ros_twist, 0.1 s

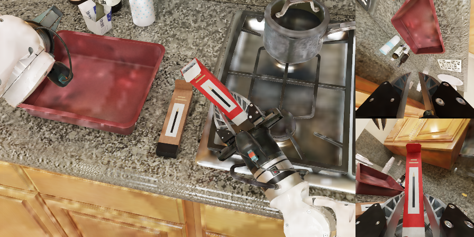R 556 -31 143, 82 53 20, 36 -76 53, 38. L 559 307 313, 75 27 -61, -60 66 -45, 17. Camera -13 -19 839, 60 9 -79, 6 -100 -7

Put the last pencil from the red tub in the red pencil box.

right_twist: {linear: {x: 0.004, y: 0.019, z: -0.022}, angular: {x: 0.07, y: 0.30, z: -0.27}}
right_gripper: {position: 0.024}
left_twist: {linear: {x: 0.000, y: 0.000, z: 0.000}, angular: {x: 0.00, y: 0.00, z: 0.00}}
left_gripper: {position: 0.017}
